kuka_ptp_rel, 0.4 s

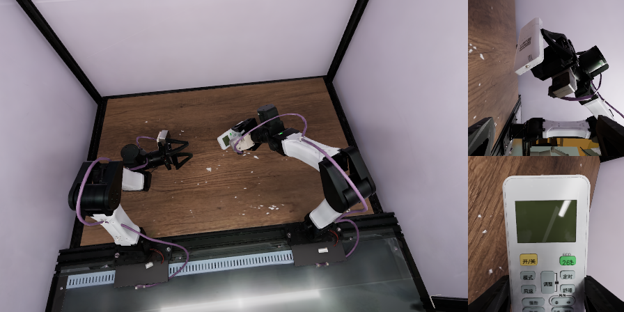R joints 23 91 53 -2 -25 -96, 370 -73 140, 48 66 -57, 52 31 80, 53. L joints -5 103 29 80 74 -96, 308 115 164, 19 -98 0, 1 0 100, 74. Camera -145 -25 921, 48 -3 -88, -11 -99 -2

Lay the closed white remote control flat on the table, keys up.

R: PTP_REL {A1 -2.17, A2 8.55, A3 13.79, A4 -22.45, A5 3.61, A6 -3.04}
R: GRIP(12.4)
L: PTP_REL {A1 0.02, A2 -0.28, A3 -0.08, A4 0.53, A5 0.21, A6 -0.31}
L: GRIP(74.8)
